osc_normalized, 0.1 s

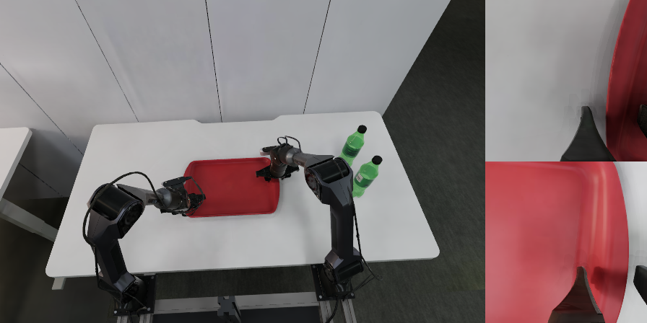R 390 -185 32, 15 1 -99, 9 -100 1, 50. L 301 177 26, 34 10 -93, 27 -96 -1, 48. Camera -145 -34 987, 55 -2 -84, -7 -100 -2

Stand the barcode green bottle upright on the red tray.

[-0.025, -0.013, 0.096, -0.006, -0.008, 0.007, -0.02, -0.018, 0.008, 0.100, 0.001, -0.005, 0.002, 0.00]
